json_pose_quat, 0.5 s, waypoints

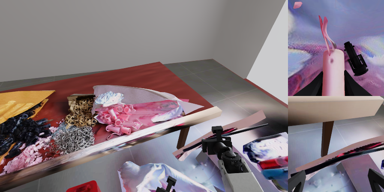R 608 -303 -19, 86 -11 -49, -2 -98 18, 89. L 431 -64 -265, 47 -28 -84, -51 -86 0, 28. Base. Camera 153 58 628, 79 0 -61, 0 -100 0
{"right": {"position": [0.608, -0.303, -0.019], "rotation": [0.084, 0.863, 0.035, 0.498], "gripper": 0.089}, "left": {"position": [0.431, -0.064, -0.265], "rotation": [0.076, 0.924, -0.254, 0.275], "gripper": 0.028}, "base": [0.000, 0.000, 0.000]}

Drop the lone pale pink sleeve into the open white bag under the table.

{"right": {"position": [0.608, -0.303, -0.018], "rotation": [0.083, 0.863, 0.036, 0.498], "gripper": 0.090}, "left": {"position": [0.432, -0.065, -0.264], "gripper": 0.054}}
